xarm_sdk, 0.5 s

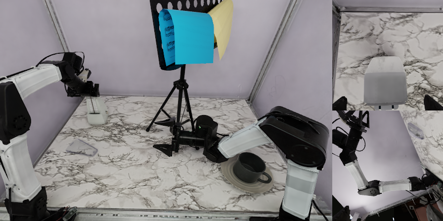R 254 31 169, 12 99 -2, -47 4 -88, 93. L 499 389 180, 56 1 -83, 1 -100 0, 93. Camera -161 -4 633, 77 0 -64, 2 -100 2
right.set_servo_cartesian([253.8, 30.9, 168.8, -91.1, 27.8, -7.6])
right.set_gripper_position(846)
left.set_servo_cartesian([499.3, 389.3, 180.3, 180.0, -34.2, 0.8])
left.set_gripper_position(841)

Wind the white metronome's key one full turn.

right.set_gripper_position(850)
left.set_servo_cartesian([465.7, 388.7, 251.8, 180.4, -34.0, 0.6])
left.set_gripper_position(848)
